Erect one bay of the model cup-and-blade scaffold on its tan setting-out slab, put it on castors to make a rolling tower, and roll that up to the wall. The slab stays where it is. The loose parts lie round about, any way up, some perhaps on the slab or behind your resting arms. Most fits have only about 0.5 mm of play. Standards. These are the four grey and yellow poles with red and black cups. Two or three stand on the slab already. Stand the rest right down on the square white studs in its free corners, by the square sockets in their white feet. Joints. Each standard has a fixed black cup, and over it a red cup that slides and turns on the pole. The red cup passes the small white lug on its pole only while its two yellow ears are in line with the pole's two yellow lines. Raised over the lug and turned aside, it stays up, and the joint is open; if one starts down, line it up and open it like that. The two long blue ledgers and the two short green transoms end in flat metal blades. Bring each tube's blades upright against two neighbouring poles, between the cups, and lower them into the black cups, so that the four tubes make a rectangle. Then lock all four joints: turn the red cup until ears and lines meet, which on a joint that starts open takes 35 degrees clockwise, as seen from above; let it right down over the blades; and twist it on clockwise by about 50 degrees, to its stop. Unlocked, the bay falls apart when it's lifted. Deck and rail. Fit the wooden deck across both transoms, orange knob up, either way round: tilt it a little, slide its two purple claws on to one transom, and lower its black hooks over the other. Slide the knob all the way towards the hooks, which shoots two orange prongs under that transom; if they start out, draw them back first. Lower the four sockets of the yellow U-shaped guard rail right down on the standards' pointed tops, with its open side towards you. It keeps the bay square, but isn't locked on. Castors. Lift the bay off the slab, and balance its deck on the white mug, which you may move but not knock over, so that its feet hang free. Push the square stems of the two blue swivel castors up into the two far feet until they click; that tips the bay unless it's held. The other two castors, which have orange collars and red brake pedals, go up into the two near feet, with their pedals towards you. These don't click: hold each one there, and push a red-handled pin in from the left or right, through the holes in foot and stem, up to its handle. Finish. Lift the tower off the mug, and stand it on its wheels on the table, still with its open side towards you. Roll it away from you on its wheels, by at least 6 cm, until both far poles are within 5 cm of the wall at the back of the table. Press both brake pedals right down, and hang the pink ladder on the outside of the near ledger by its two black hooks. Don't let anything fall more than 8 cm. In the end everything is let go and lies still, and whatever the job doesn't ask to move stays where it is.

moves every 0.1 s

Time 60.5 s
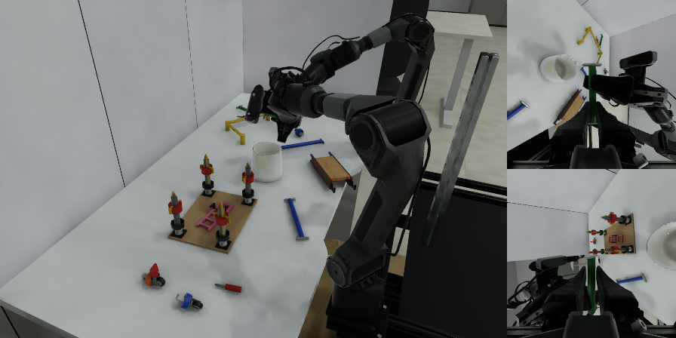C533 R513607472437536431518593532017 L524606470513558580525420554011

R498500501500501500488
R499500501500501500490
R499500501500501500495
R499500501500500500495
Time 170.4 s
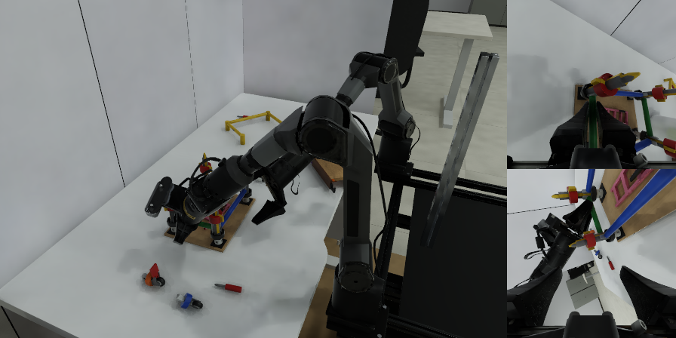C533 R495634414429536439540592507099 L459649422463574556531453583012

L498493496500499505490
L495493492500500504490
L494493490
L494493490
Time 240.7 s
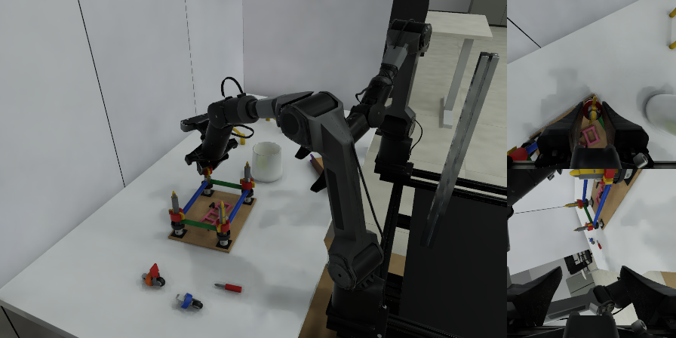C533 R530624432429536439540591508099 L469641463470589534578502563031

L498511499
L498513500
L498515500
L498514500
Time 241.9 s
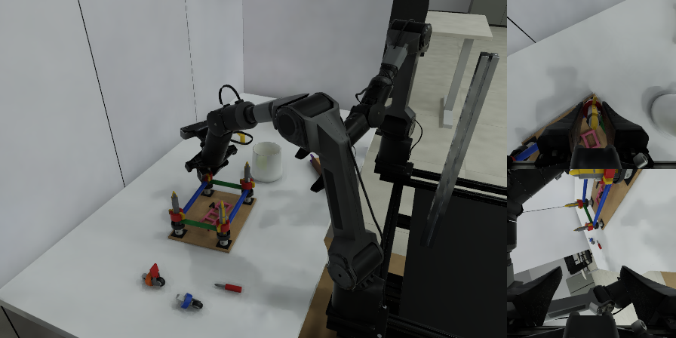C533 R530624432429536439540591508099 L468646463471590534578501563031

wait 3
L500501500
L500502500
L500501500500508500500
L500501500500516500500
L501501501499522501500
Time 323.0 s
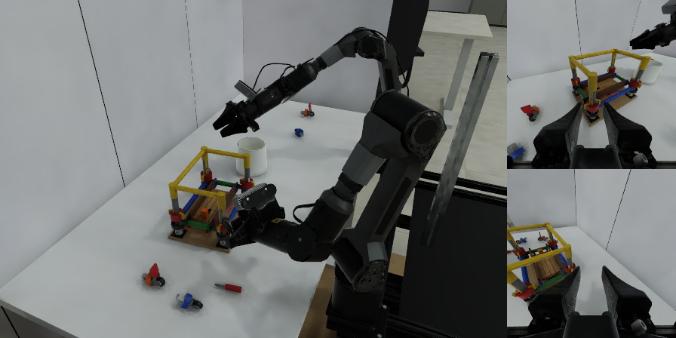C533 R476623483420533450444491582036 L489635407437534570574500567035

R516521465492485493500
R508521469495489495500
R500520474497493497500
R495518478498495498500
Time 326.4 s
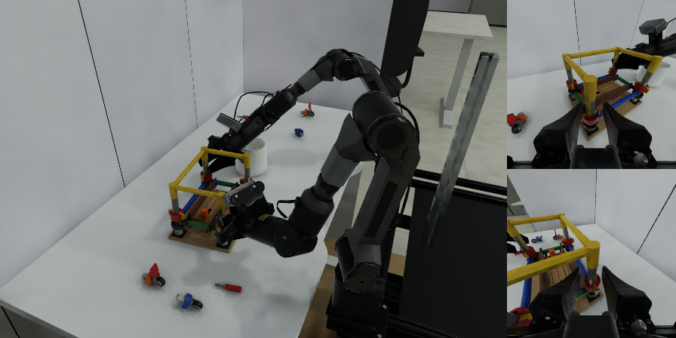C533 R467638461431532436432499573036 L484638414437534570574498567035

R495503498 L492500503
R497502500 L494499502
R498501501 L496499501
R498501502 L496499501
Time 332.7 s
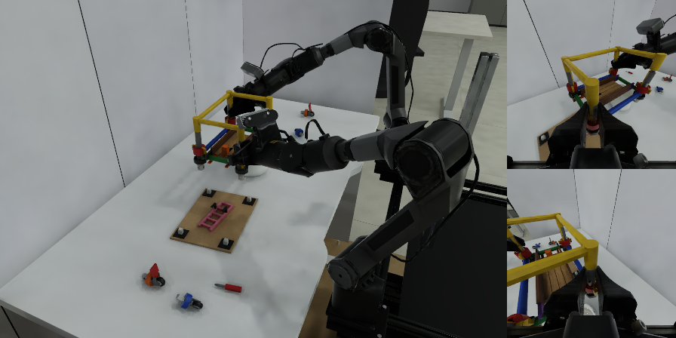C533 R483613493423534447443500582014 L493613446446533578582501557015

R521506541500504499490 L511502538499504500490
R522506540500504499490 L512502538499504500490
R522507541500505499490 L512503539499504499490
R521506540500505499490 L512502539500504500490
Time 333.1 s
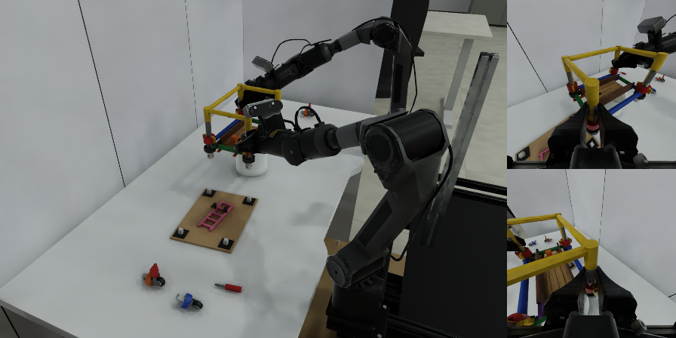C533 R490613507420534451448500585014 L497613459451534580585501552015

R519506537500504499490 L511502536500504500490
R515505528 L509501527
R512510522499502499490 L507506521
R510514517 L505510517500502501490
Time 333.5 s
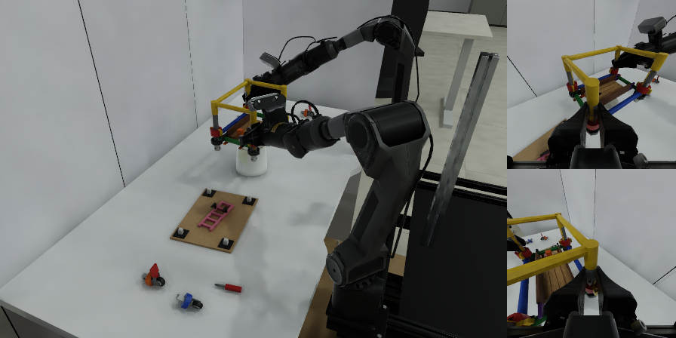C533 R494613515419534453450500587014 L500613467453534581587500550015

R509516515499502499490 L504511515
R506513511 L503508511
R503512507 L503507507
R501513505 L502508504
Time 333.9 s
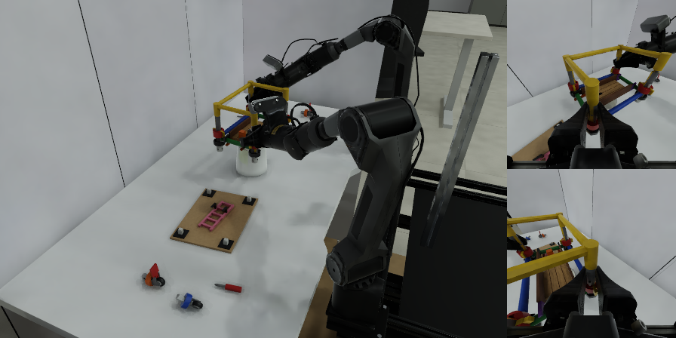C533 R496616518418535454451499587014 L500617470454534582587500549015

R501515503 L501510503
R500517502 L502512502
R500519501497500498490 L502514501
R501519501497500498490 L502514501
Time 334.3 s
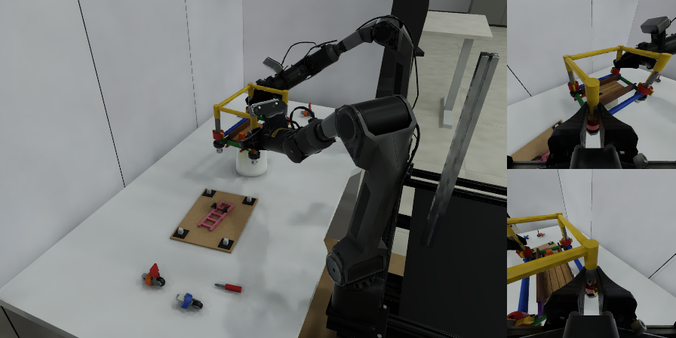C533 R496618519417534455452498587014 L500619471454534582587500549015

R501516501 L502511500
R501513500 L502508500
R501511500 L501506500
R501510500 L501505500
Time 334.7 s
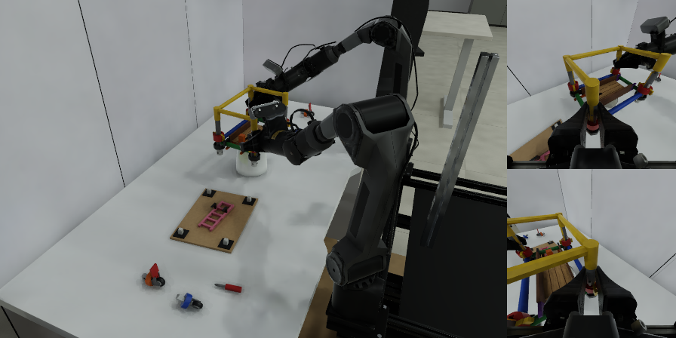C533 R496619519417534455452498587014 L500620471454534582587500549015

R501510500 L501505500
R501510500 L501505500
R501508500 L501504500
R501505500 L501502500
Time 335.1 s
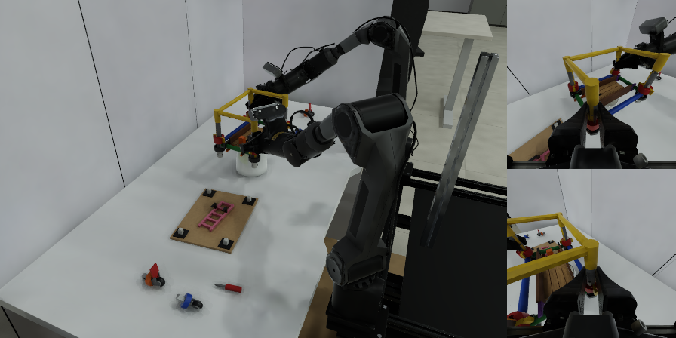C533 R496621519418534454451501587014 L500621471454534582587501549015

hold
hold
hold
hold
R499503502 L499504501
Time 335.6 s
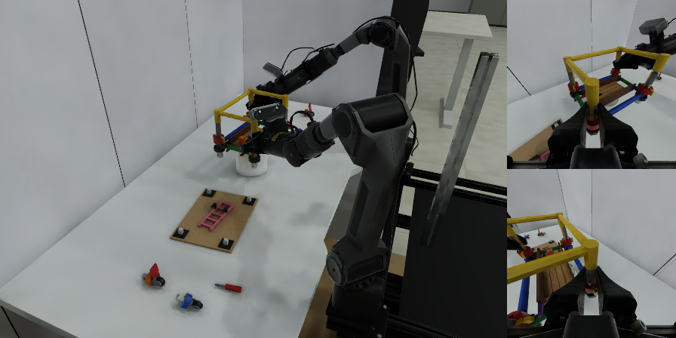C533 R496622519418534454451501587014 L500621471454534582587501549015

R497506503 L498506502
R497505502 L498506502
R498505501 L498506501
R499505500 L498506500
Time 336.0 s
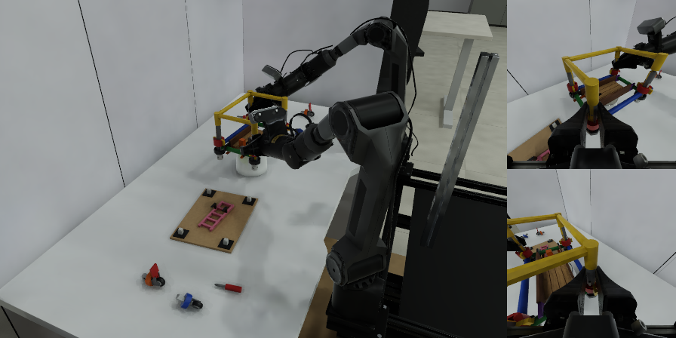C533 R496624520418535454452501588014 L500623471454534582588501548015

R499504500 L498505499
R500506499 L498506499
R500507499 L498507499
R500505500 L498505499
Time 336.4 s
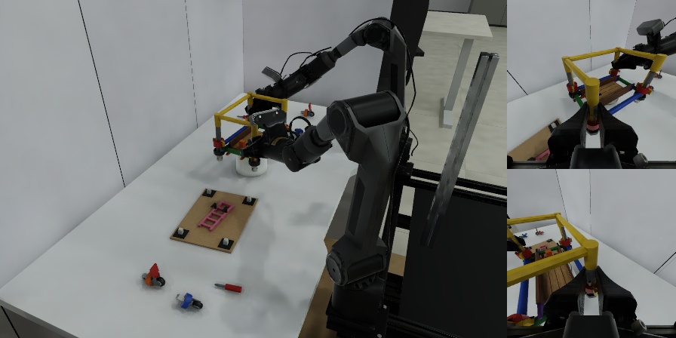C533 R495625520418534454452501588014 L500625472454533583588501548015

R500504499 L498505499
R500504499 L498505498
R501504499 L499505498
R501504499 L499504498
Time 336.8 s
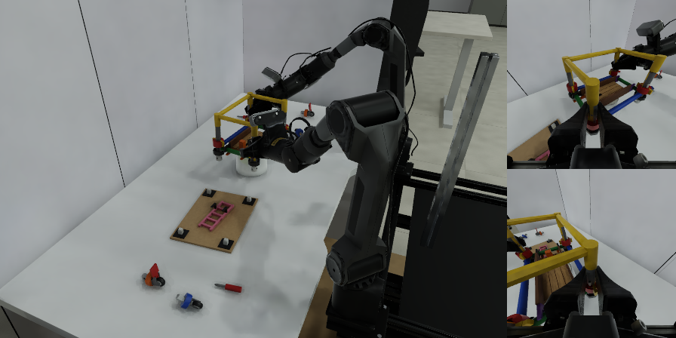C533 R495625520418533454452501588014 L500625472454532583588501548015

R501504499 L499505498
R501503499 L499504498
R500503499 L499504499
R500502500 L500504499
L500503499
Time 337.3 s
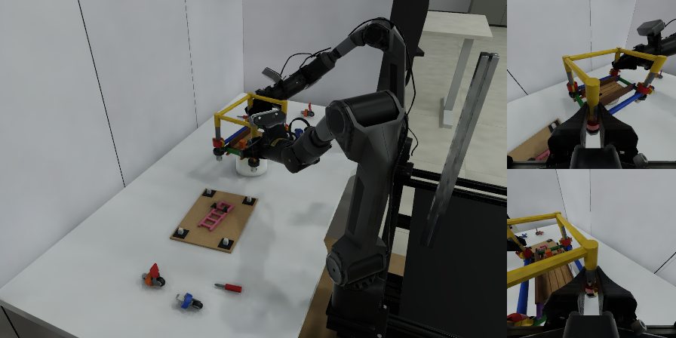C533 R495626520418533454452501588014 L500625472454533583588501548015

L500503499
L500502499
L500502499
L500502499
L500502499
L500502499
L500502499
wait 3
R500501500501500500522 L500502500499500499521
R500501500501500500522 L501502500499500499521
R500501500500500500515 L501501500499500499516
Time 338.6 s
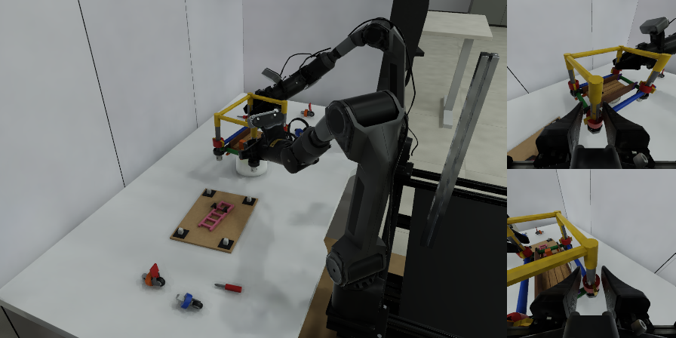C533 R495626520418534454452501588034 L499626471454535582587501549033

hold
L501496502
L501496502
L501496502
R508496504 L505493494
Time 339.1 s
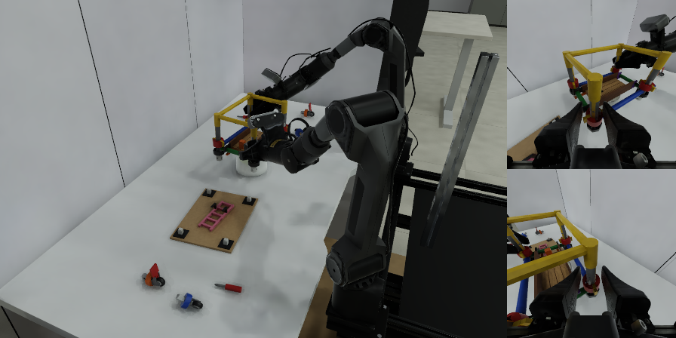C533 R495626520418534454452501588034 L500627471454535582587500549034

R514494507 L508491488
R517492508 L510491485
R513492505 L507495489
R512492503 L506497490
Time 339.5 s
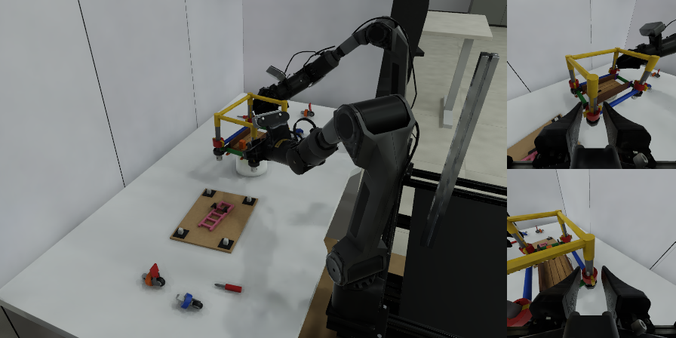C533 R499625523418534455452500588034 L502624467454534582587500549034

R511493503 L505498490
R512493503 L505498490
R511493502 L505498491
R511493502 L505498491
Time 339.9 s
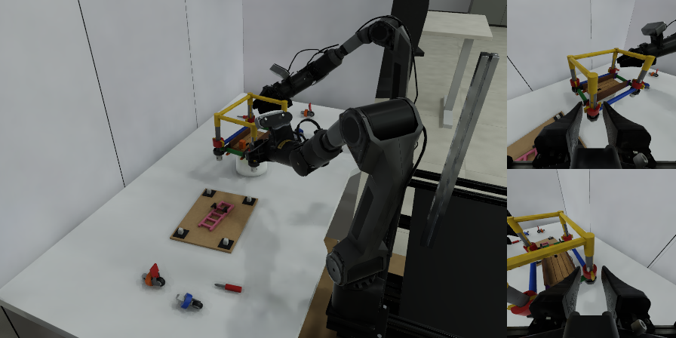C533 R502624524418534455452500588034 L503623465454534582587500549034

R510494502 L505498491
R510494502 L504498492
R507495501 L503499494
R505495499 L502500496
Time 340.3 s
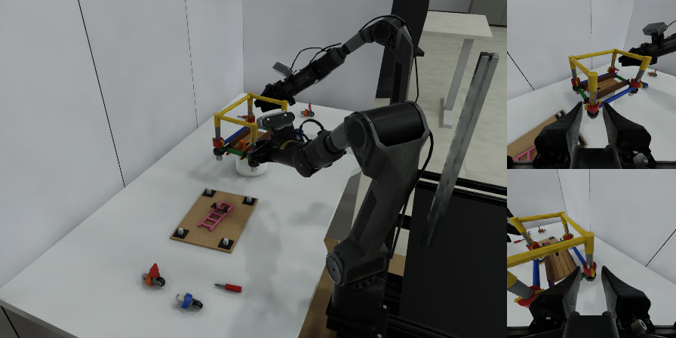C533 R504623525418534455452500588034 L505622462454533582587500549034

R503496498 L501500498
R503496498
R503496498
R503496498
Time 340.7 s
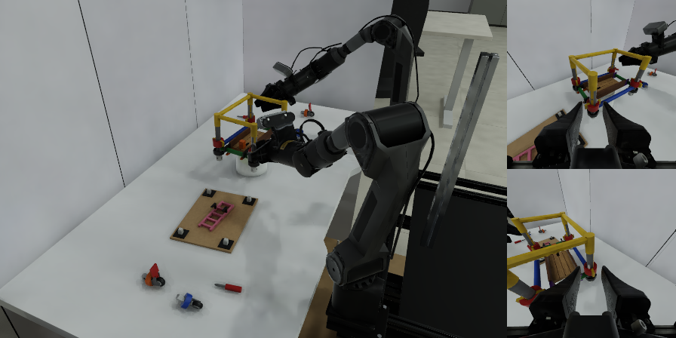C533 R504623525418534454452501588034 L505622462454534582587500549034

R502497499
R502499500
hold
hold
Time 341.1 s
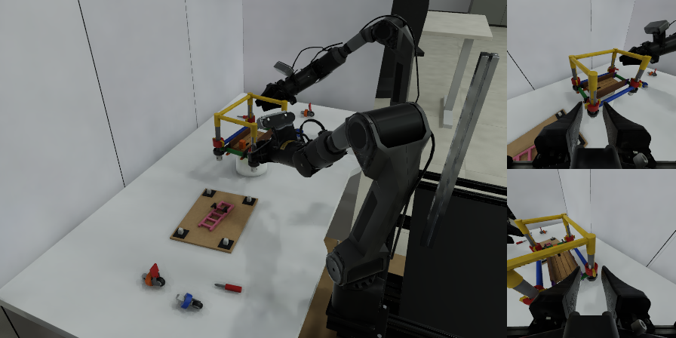C533 R505622525418534454452501587034 L505622462454534582587500549034

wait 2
R503500501508498503500
R506500503515497507500
R508500504521495509500
R508501506523495510500
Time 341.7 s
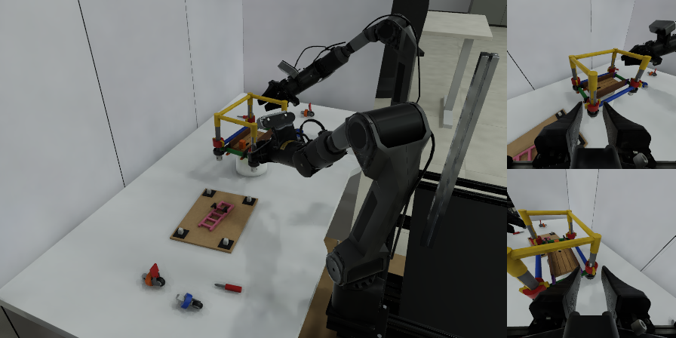C533 R507622525417534455448486584034 L505622462454534582587500549034

R508502507524495510500
R508503507524496510500
R507503507524496510500
R507503508524496510500
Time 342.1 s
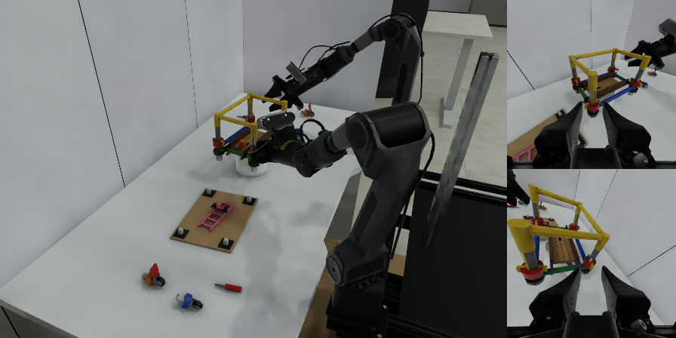C533 R510622526416535458446459574034 L505622462454534582587500549034

R505501509524497510500
R504500510524498510500
R499499511524501509507
R495499513524503507507
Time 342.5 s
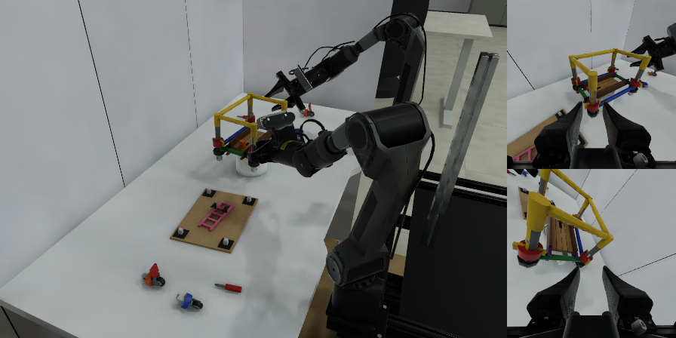C533 R511622528414536463448438560037 L505622462454534582587500549034

R491498514524506505500
R488497514524508504500
R489496514524509503500
R491496515524509501500
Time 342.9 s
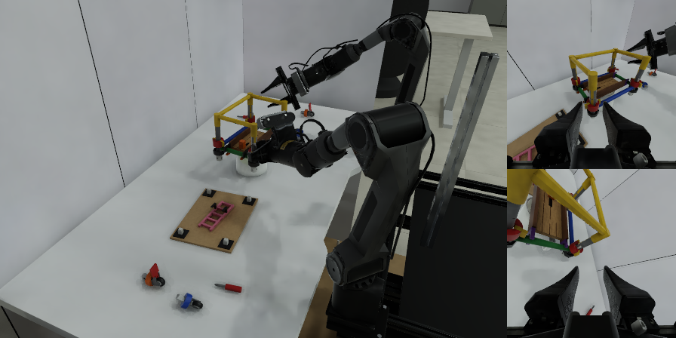C533 R508620533410539481456420541041 L505622462454534582587500549034

R494496515523509499500
R495496515523509498500
R498495514524509497500
R500495514524509496500
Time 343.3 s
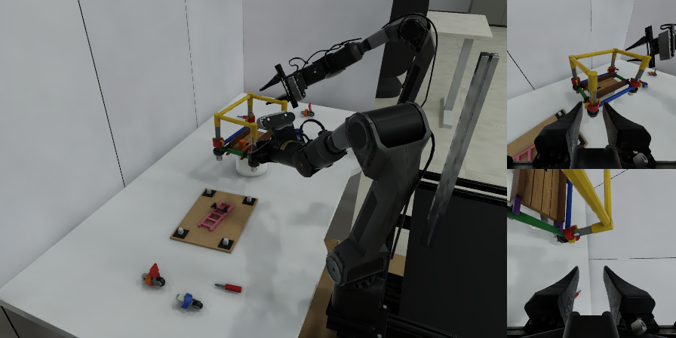C533 R508620537410544497457413525041 L505622462454534582587500549034

R504495513523508493500
R508497511522508491500
R512498509521507489500
R515499507522505488500
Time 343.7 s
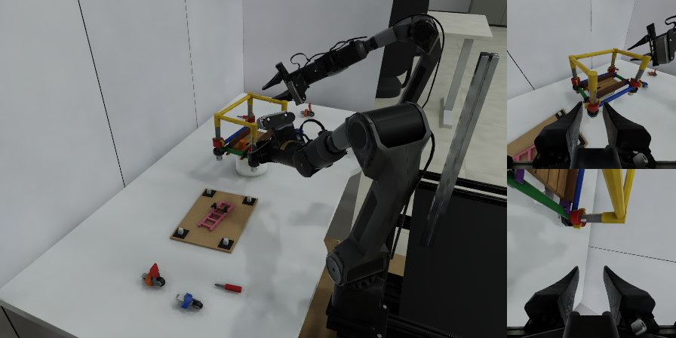C533 R510619540415550515451413507041 L505622462454534582587500549034

R517500506520504487500
R514502503514502488500
R518505500512501485500
R522507496511500483500
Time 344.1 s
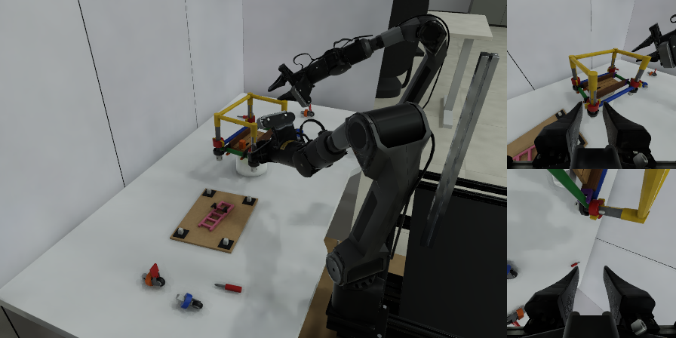C533 R517620541424558528438422492041 L505622462454534582587500549034

R526506494513499480500
R529508493513497479500
R530510492512497478500
R524514494512496478500
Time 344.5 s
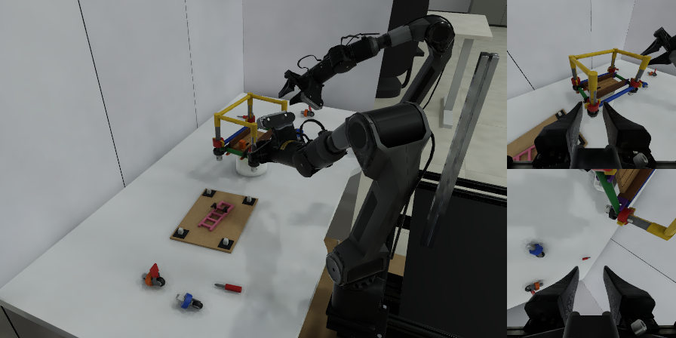C533 R526623538437570535422441479041 L505622462454534582587500549034

R519517497511496478500
R514518500512495478500
R511522501513495477500
R510524502513495476500
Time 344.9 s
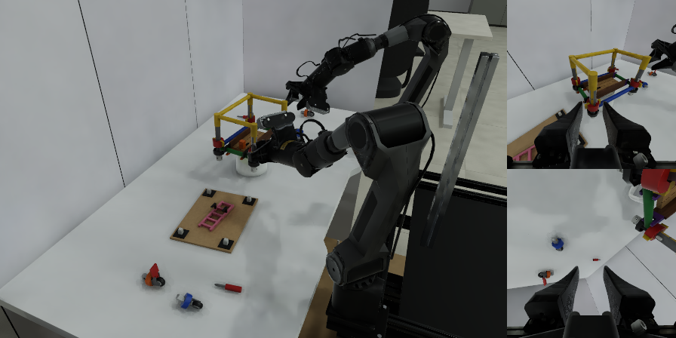C533 R531629538453578541412463469041 L505622462454534582587500549034

R510523504514495477500
R509522505514495477500
R509522505514495477500
R508521505514495478500
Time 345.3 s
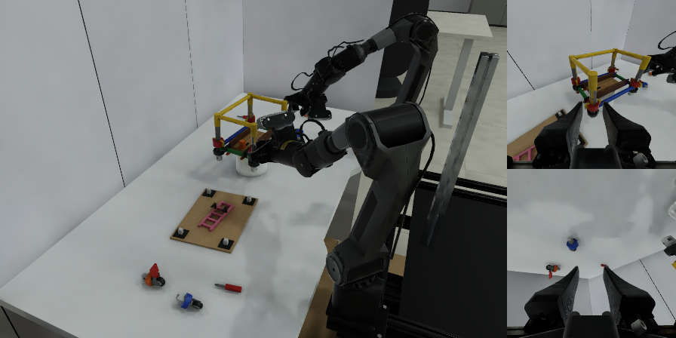C533 R534637539469581549409489461041 L505622462454534582587500549034

R507517504513495481500
R506514504511496484500
R503508503508497489500
R502506503506498491500
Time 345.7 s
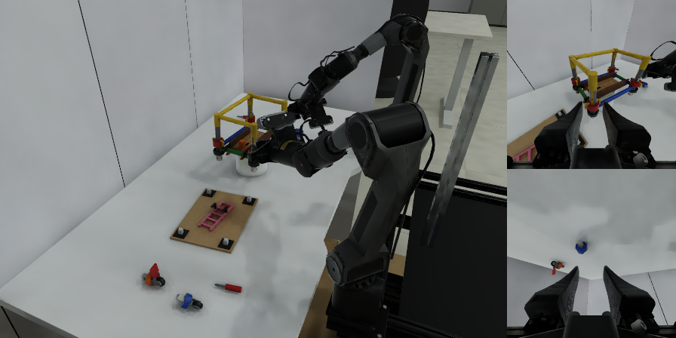C533 R536641540479580556410506458041 L505622462454534582587500549034

R502506502506498491500
R503507502507497490500
R503508502507497489500
R503508502507497489500
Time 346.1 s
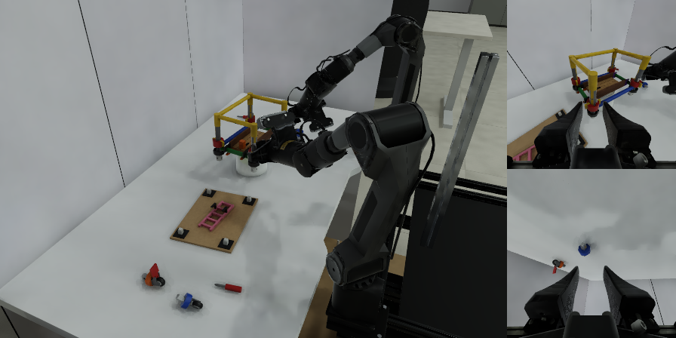C533 R537644540483579558411514456041 L505622462454534582587500549034

R503506502506498491500
R502502502505498494500
R501500501504499496500
R500499501503499497500
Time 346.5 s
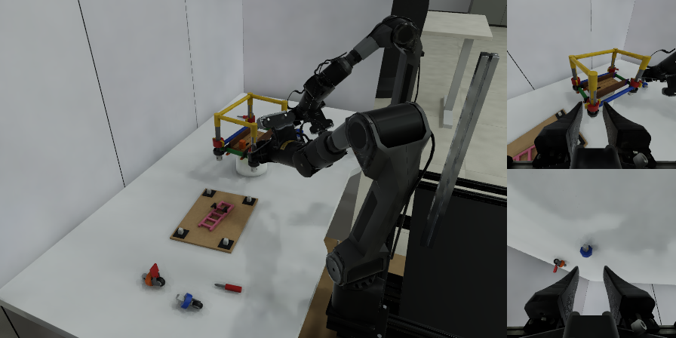C533 R537645541487578561412519456041 L505622462454534582587500549034

R500500501503499497500
R500500501503499497500
R500499501502499498500
hold
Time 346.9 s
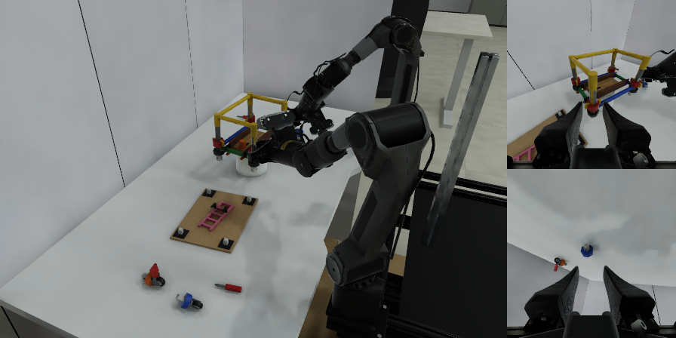C533 R538645541488577562413522456041 L505622462454534582587500549034

hold
hold
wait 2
R502507505494500495500
R503514510488501490500
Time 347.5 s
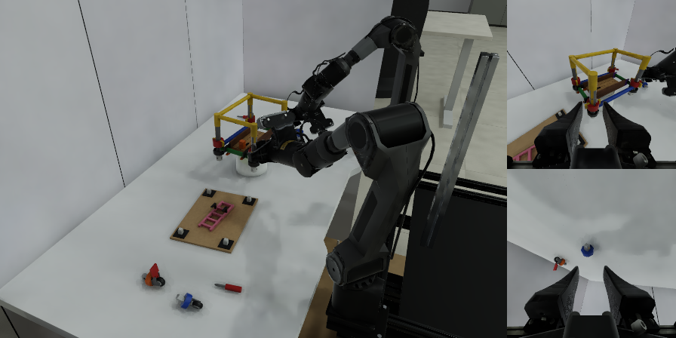C533 R538645542490579561414524454041 L505622462454534582587500549034

R504520514484501486500
R504522514482500487500
R502517509486500491500
R501515506491500495500
